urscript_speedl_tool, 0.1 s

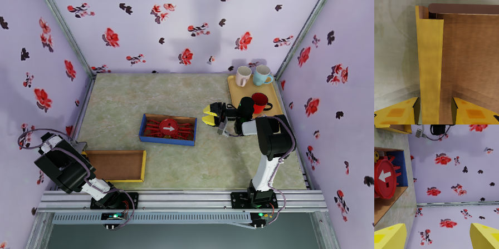R 91 776 512, -100 0 -3, 0 -100 2, 57. L -477 931 318, 1 100 0, 100 -1 4, 29. Camera 949, 1 86 51, 100 -1 0

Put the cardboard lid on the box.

speedl(in_tool([0.000, 0.000, 0.000, 0.00, 0.00, 0.00]), a=5) # right
rq_move(95) # right
speedl(in_tool([0.000, 0.000, 0.000, 0.05, -0.02, -0.01]), a=5) # left
rq_move(227) # left
